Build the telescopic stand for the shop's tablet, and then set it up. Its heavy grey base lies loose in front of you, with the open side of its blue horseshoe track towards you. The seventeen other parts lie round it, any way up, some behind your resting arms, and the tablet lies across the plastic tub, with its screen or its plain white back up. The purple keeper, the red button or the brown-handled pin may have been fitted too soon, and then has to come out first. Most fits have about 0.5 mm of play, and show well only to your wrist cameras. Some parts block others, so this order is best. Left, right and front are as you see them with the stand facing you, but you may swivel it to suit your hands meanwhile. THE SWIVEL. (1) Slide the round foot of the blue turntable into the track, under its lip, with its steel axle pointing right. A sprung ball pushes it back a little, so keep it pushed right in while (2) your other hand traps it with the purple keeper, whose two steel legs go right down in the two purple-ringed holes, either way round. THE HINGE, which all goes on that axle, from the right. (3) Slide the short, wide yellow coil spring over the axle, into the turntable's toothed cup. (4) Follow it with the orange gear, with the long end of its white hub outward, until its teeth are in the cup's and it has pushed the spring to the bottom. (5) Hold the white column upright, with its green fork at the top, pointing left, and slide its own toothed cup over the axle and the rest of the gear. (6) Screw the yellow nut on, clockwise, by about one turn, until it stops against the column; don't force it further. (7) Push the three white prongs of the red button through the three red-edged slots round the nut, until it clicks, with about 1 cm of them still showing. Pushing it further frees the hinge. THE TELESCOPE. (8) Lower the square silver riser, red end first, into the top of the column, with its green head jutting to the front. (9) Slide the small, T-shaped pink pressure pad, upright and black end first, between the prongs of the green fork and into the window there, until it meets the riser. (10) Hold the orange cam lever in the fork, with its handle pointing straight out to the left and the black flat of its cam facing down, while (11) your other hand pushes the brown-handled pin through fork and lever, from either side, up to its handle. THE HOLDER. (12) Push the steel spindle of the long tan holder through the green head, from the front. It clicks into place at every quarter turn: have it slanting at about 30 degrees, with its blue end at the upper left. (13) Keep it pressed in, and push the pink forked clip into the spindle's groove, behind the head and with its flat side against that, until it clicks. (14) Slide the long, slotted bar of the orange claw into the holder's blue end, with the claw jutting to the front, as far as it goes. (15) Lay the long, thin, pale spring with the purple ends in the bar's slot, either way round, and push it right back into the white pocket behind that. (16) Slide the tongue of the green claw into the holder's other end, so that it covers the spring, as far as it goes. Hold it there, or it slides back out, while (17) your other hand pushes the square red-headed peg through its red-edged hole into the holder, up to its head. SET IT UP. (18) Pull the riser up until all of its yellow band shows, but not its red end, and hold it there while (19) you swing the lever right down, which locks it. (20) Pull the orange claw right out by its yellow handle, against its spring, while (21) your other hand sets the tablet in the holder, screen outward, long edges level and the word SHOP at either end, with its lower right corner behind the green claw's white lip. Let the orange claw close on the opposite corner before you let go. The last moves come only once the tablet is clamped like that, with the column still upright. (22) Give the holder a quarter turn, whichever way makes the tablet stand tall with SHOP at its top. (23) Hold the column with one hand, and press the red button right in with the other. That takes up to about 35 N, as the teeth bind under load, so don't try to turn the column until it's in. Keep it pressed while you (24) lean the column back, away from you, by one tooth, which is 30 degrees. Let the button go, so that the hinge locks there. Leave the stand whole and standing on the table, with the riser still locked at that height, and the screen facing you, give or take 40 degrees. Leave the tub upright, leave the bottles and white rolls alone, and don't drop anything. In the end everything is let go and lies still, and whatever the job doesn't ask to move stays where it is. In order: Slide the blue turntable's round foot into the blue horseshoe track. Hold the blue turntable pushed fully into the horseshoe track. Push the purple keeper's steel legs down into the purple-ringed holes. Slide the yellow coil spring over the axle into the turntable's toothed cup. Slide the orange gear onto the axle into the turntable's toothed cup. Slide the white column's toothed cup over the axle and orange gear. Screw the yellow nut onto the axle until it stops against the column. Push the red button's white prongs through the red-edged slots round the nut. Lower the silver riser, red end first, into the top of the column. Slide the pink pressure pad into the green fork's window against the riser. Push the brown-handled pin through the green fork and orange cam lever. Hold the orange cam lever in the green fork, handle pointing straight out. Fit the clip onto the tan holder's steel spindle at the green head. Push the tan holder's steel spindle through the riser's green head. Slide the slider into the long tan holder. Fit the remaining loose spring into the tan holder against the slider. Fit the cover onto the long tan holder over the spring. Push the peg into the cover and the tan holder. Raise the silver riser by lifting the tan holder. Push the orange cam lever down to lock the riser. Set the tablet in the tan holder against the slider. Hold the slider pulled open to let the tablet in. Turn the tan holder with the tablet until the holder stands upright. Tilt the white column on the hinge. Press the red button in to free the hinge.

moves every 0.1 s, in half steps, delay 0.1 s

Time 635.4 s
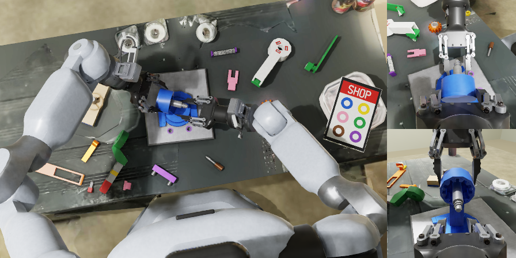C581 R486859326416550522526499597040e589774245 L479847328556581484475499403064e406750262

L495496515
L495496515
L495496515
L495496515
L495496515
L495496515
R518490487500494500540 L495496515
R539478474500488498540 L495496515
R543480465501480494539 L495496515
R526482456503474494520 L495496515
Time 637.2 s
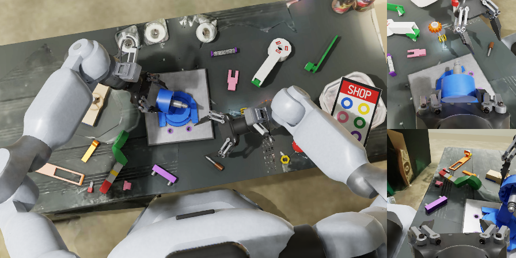C581 R502852298424560476467496594089e603764252 L479847328556581484475499403064e406750262

R498500441503462492500 L495496515
R485508445505462493500 L495496515
R459518467505462493500 L495496515
R446526485503462492500 L495496515
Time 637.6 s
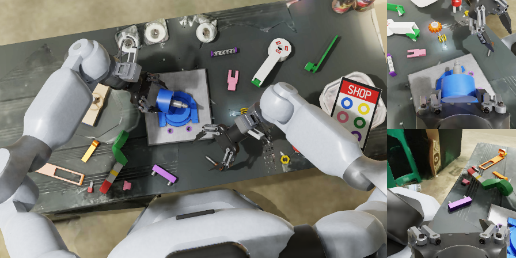C581 R500854287437565459443497582089e599765259 L479847328556581484475499403064e406750262

R438528506503464494500 L495496515
R447532511503464492500 L495496515
R470520511503478494500e446492564 L495496515
R472518507503482494500e455484559 L495496515
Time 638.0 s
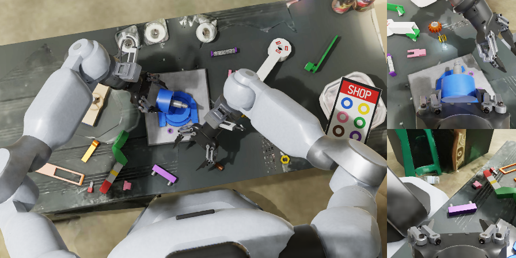C581 R488858288449568447426497567089e583768271 L479847328556581484475499403064e406750262

R483528503501480492500 L495496515
R469522503501480496500 L495496515
R480520501501488496500 L495496515
R489520496503494496500e477486529 L495496515
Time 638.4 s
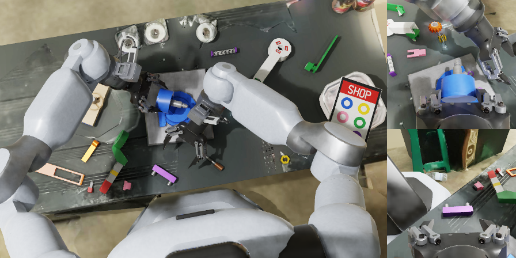C581 R484862288458570442419499558089e574766279 L479847328556581484475499403064e406750262

R490518490502494498500e487484528 L495496515
R497516493500494498500 L495496515
R495514495 L495496515
R491512494500496498500 L495496515
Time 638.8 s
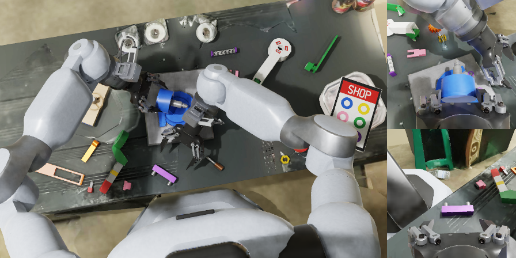C581 R483865287460570442417499556089e571764282 L479847328556581484475499403064e406750262

R489510494e485490518 L495496515
R490508496e488488520 L495496515
R500506500 L495496515
L495496515
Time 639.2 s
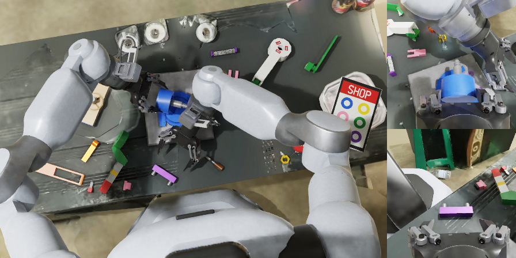C581 R482866286461571441417500555089e569763284 L479847328556581484475499403064e406750262

L495496515
L495496515
L495496515
L495496515
L495496515
L495496515
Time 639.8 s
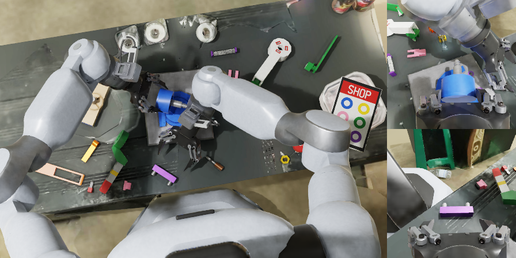C581 R481866286461571441416500555089e568764284 L479847328556581484475499403064e406750262

L495496515
L495496515
L495496515
L495496515
L495496515
R492512488 L495496515
R485522479 L495496515
R486524473 L495496515
R492522478 L495496515
R493518485 L495496515
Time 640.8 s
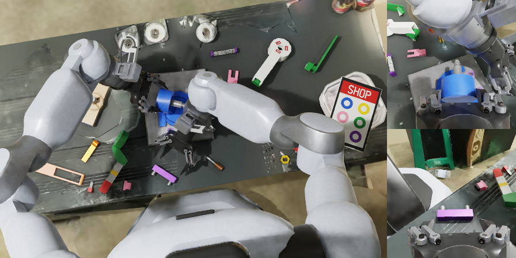C581 R478870283461571441417500555089e565765284 L479847328556581484475499403064e406750262

R494516485e491498507 L495496515
R498510489e494494509 L495496515
R503510492 L495496515
R497510493 L495496515
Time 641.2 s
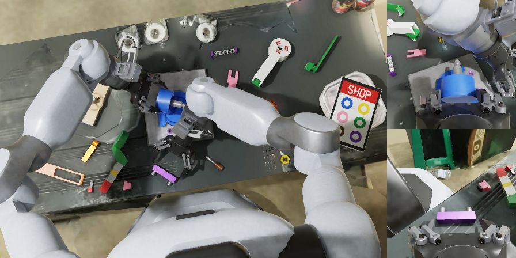C581 R477872280461571441417500555089e564765284 L479847328556581484475499403064e406750262

R496512489 L495496515
R496512487 L495496515
R499508492 L495496515
R501504496500498498460 L495496515
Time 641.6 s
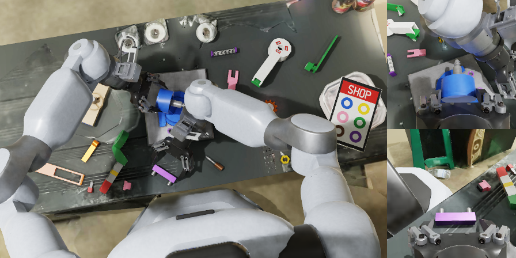C581 R476874279461571441417500555089e562765283 L479847328556581484475499403064e406750262

R502502498500498498460 L495496515
R502502498500498500460 L495496515
R504502501500500500460 L495496515
R502502500500500500460 L495496515
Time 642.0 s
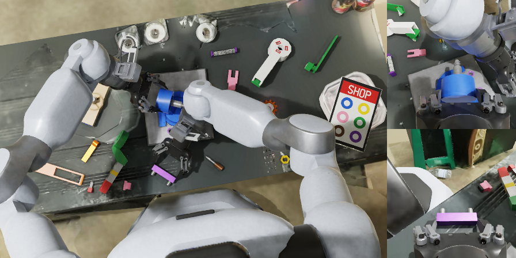C581 R476874279462571441416500554076e562765283 L479847328556581484475499403064e406750262

R502502500500500500460 L495496515
L495496515
L495496515
L495496515
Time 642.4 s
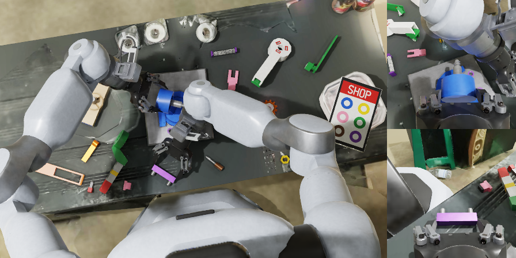C581 R476874279462571441416500554076e563765283 L479847328556581484475499403064e406750262

L495496515
L495496515
L495496515
L497496516
L495496515
L495496515
L495496515
L495496515
L495496515
L495496515
R509476506507498497490 L495496515
R517450509513496496490 L497496516
R520446514523490498490 L497496516
R520458514531486497490 L495496515
R526468513536484494490 L495496515
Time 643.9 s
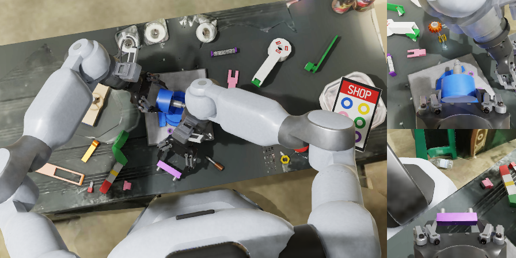C581 R481869282467580450414497552076e573762285 L479847328556581484475499403064e406750262

R530470513536484494490 L495496515
R528470515535484496490 L495496515
R532472516536484494490 L495496515
R532474514536484494490 L495496515
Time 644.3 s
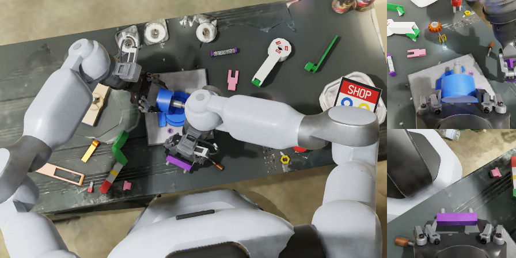C581 R489865288476593470409490541076e583757287 L479847328556581484475499403064e406750262

R530474513534484494490 L497496516
R534478514534486492490 L497496516
R534478516536486492490 L495496515
R534480514534484494490 L495496515
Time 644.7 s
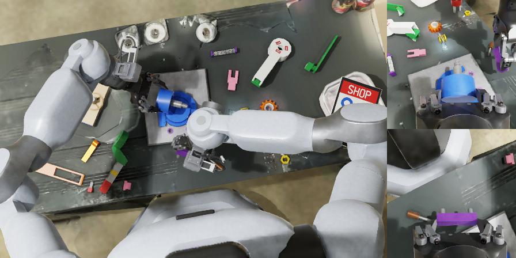C581 R496861294484599495405486529076e589752288 L479847328556581484475499403064e406750262

R534480516534484494490 L495496515
R530482523534486492490 L495496515
R526482525534486492490 L495496515
R513488531534486492490 L495496515
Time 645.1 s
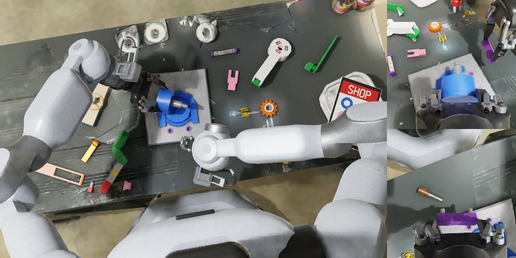C581 R504857301490597523402486514076e591750289 L479847328556581484475499403064e406750262

R504494533534486490490 L497496516
R479500529534486492490 L497496516
R465506525534486492490 L495496515
R460512518534486490490e440544486 L495496515
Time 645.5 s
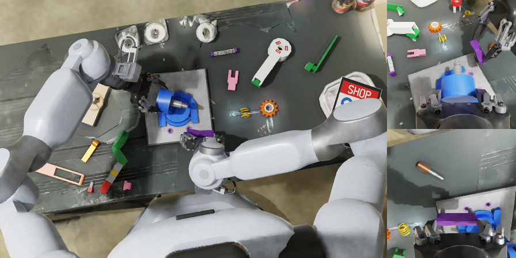C581 R501857309492588547400491501076e585753290 L479847328556581484475499403064e406750262

R461516512534488490490e442550474 L495496515
R480516499517494495490 L495496515
R482512501515494494490 L495496515
R480508513521494494490 L495496515
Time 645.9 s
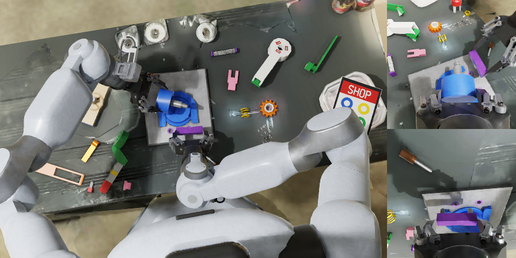C581 R495859312493579561400496494076e577759287 L479847328556581484475499403064e406750262

R478510500515494496490e484534465 L497496516
R488512500507496497490e503532458 L497496516
R493514503 L495496515
R489510506 L495496515
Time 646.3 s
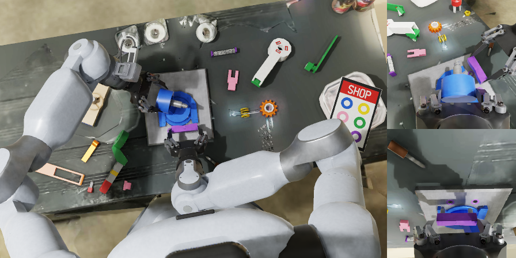C581 R492861313492573568401499490076e573764282 L479847328556581484475499403064e406750262

R485506506502500500490 L495496515
R487508502e497520469 L495496515
R487508502502500498490e500524464 L495496515
R492510499 L495496515
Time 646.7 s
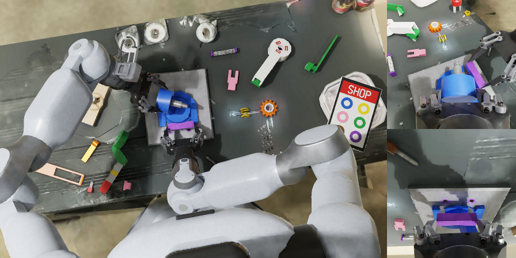C581 R489862315492572569401500489076e572766279 L479847328556581484475499403064e406750262

R494504501 L497496516
R496500501 L497496516
L495496515
L495496515
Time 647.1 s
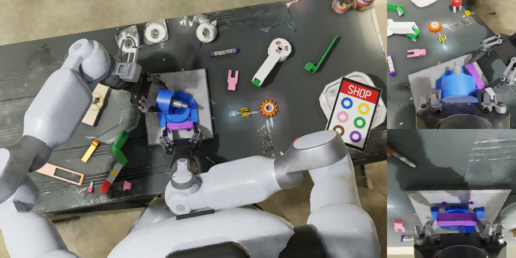C581 R488863315493572569401500490076e571768277 L479847328556581484475499403064e406750262

R498498498 L495496515
R498498498 L495496515
L495496515
L497496516
L497496516
L495496515
L495496515
L495496515
L495496515
R498506498502498502490 L495496515
R499510494 L497496516
R503516494 L497496516
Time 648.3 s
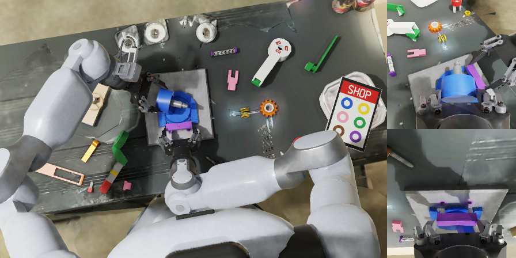C581 R488863315492571570401499489076e571768276 L479847328556581484475499403064e406750262

R502516498e503516470 L495496515
R498512500e504518466 L495496515
R502510498 L495496515
R504508501 L495496515
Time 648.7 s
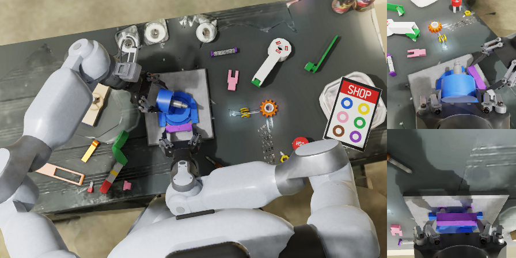C581 R488866314491571570401499489076e572770272 L479847328556581484475499403064e406750262

R502506502 L495496515
R500510502 L497496516
R498514502e498512477 L497496516
R500516500e496514473 L495496515
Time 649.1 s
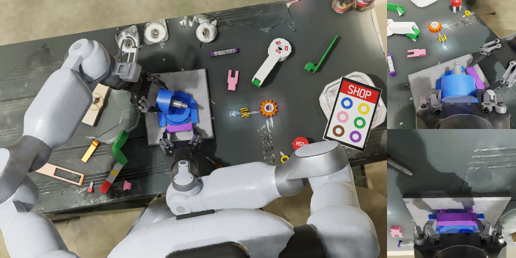C581 R488867314491571570401499489076e572771271 L479847328556581484475499403064e406750262

R500518500 L495496515
R500512502 L495496515
R500506502 L495496515
R500504502 L495496515
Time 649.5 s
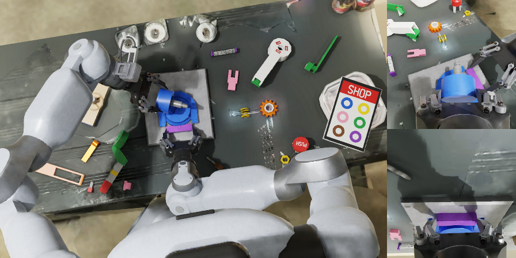C581 R488869314492571570401499489076e571773268 L479847328556581484475499403064e406750262

R500504502 L497496516
R500504502 L497496516
R500504502 L495496515
R500504502 L495496515
R500504502 L495496515
R500504502 L495496515
R500504502 L495496515
R500504502 L497496516
R500504502 L497496516
R500504502 L495496515
R500504502 L495496515
R500504502502500500514 L496498510
R500504502502500500509 L500500502
R502476500500500500507
